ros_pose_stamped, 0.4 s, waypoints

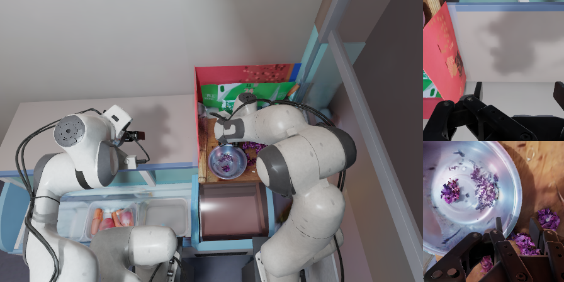R 500 -87 94, 1 9 -100, 100 -9 1, 39. L 345 314 405, 48 0 -88, -3 100 -2, 87. Camera -102 -1 1136, 51 2 -86, 0 -100 -2
right_pose: {position: {x: 0.5002, y: -0.0867, z: 0.0935}, orientation: {x: -0.737, y: -0.674, z: -0.034, w: 0.028}}
right_gripper: {position: 0.0391}
left_pose: {position: {x: 0.3446, y: 0.3137, z: 0.4050}, orientation: {x: -0.019, y: 0.968, z: -0.004, w: 0.248}}
left_gripper: {position: 0.0871}

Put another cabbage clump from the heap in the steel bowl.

right_pose: {position: {x: 0.5531, y: -0.1001, z: 0.0778}, orientation: {x: -0.743, y: -0.670, z: -0.004, w: 0.009}}
right_gripper: {position: 0.0392}
